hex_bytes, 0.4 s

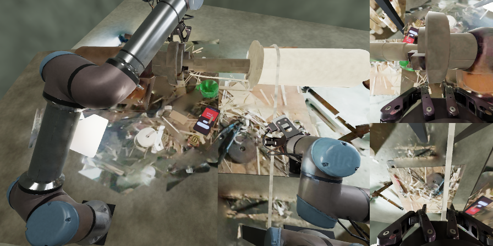R 306 625 253, 6 87 49, -99 0 12, 51. L -72 533 714, -1 99 -13, -99 1 12, 40. Camera 744, -6 88 48, 100 7 0

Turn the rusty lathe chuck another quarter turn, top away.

80080080080080080001480380280380E80D801263
